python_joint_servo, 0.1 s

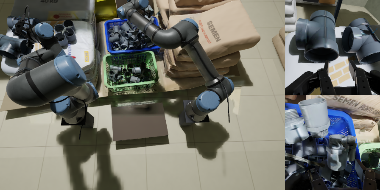R joints -52 -156 -32 -113 85 122, 668 -95 210, -35 -39 -85, -92 -4 39, 66. L joints -59 -75 -139 -8 115 -40, 404 642 473, 36 72 -60, 93 -26 25, 42. Camera -282 -25 1256, 36 -2 -93, -2 -100 1
right.servo_j([-0.912, -2.724, -0.554, -1.980, 1.479, 2.125])
right.gripper.move(0.066)
left.servo_j([-1.026, -1.301, -2.430, -0.131, 2.008, -0.693])
left.gripper.move(0.042)

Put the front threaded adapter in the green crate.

right.servo_j([-0.920, -2.681, -0.708, -1.864, 1.487, 2.124])
